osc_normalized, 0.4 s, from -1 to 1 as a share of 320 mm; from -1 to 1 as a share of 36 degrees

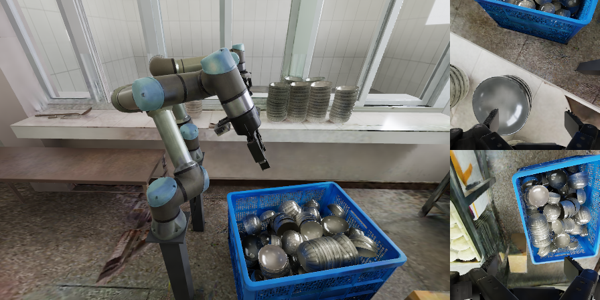R 372 -343 288, 46 -1 -89, 3 100 0, 88. L 348 542 244, 14 5 -99, -88 -45 -15, 87. Camera 269 -833 612, -3 86 -51, 100 3 0

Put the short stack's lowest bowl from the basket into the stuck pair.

done
